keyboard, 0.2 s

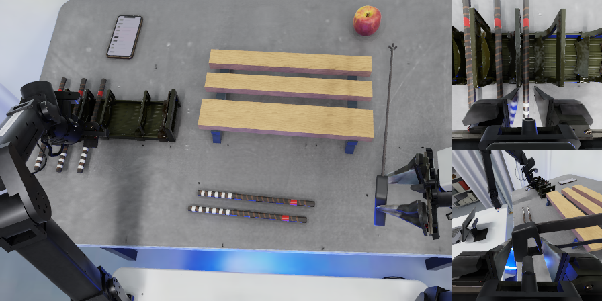R 229 698 217, -88 46 11, 24 24 94, 56. L -421 832 423, 3 96 29, 100 -1 -10, 30. Camera 863, -8 91 41, 100 9 0

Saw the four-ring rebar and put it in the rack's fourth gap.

R> x41 L> d1 r21 s12 x1
